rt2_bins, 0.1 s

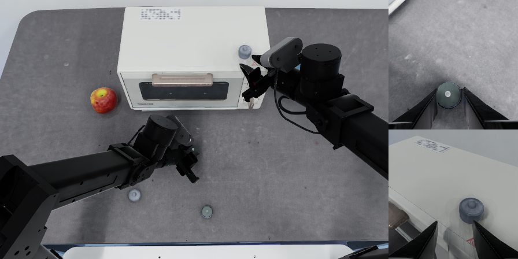R 437 -109 223, 74 55 -39, 59 -81 0, 37. L 306 28 35, 38 -55 -75, -83 -56 0, 26. Camera 5 23 779, 44 0 -90, -2 -100 -1

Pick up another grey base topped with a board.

0 112 141 127 132 124 135 150 120 138 141 129 128 136 201
